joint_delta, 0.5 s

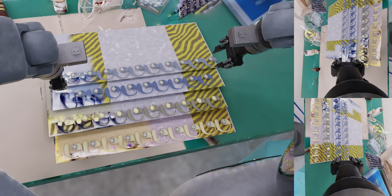R joints -104 -58 45 112 67 -17 -9, 496 -220 144, 37 10 -92, 93 -4 37, 40. L joints -78 -54 137 -111 -63 18 13, 500 246 144, 37 -10 -92, -93 -4 -37, 40. Camera 37 199 861, 44 -21 -87, -23 -97 12

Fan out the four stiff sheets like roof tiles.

R720597334537388569369563 L277614652480629437652563
